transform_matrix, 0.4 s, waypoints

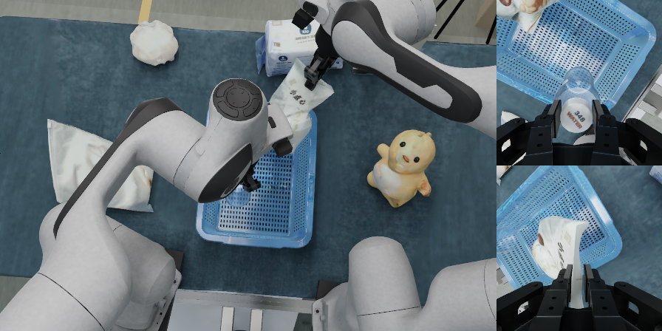R 430 -54 303, -29 18 -94, 84 -42 -33, 11. L 209 55 303, -2 0 -100, -80 -60 2, 31. Camera -67 -15 1288, 28 5 -96, 20 -98 0
right matrix: 0.454 0.844 -0.285 0.430 0.890 -0.420 0.177 -0.054 0.029 -0.334 -0.942 0.303; gripper: 0.011
left matrix: 0.595 -0.803 -0.021 0.209 -0.804 -0.595 0.000 0.055 -0.013 0.017 -1.000 0.303; gripper: 0.031

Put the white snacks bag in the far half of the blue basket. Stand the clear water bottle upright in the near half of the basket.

right matrix: 0.121 0.950 -0.288 0.425 0.992 -0.107 0.066 0.019 0.032 -0.294 -0.955 0.292
left matrix: 0.595 -0.804 -0.003 0.195 -0.804 -0.595 0.001 0.027 -0.003 0.002 -1.000 0.261; gripper: 0.000
